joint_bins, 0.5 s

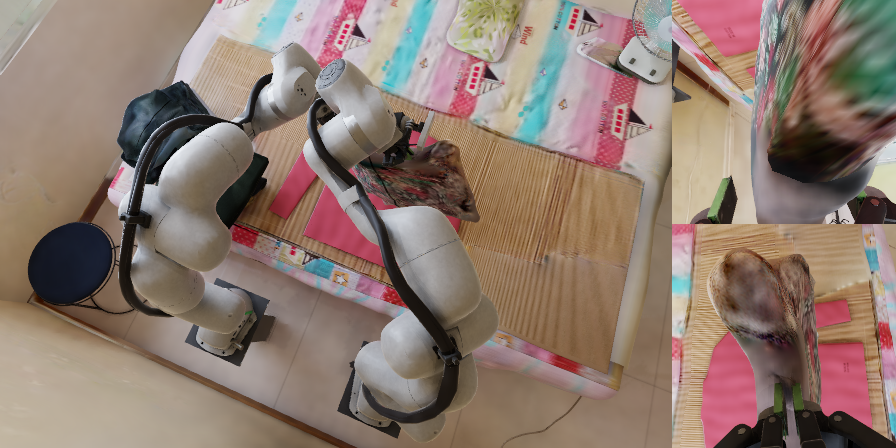R joints -26 17 73 -84 -47 74 128, 534 -90 482, 16 -53 -83, -99 -11 -12, 9. L joints 2 9 -10 -104 -47 102 -72, 554 23 380, -16 -73 -67, 98 -19 -4, 88. Camera 70 -92 1338, 25 11 -96, 38 -92 -1

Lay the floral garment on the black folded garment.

128 128 128 128 128 128 128 0 125 129 126 123 126 136 129 254
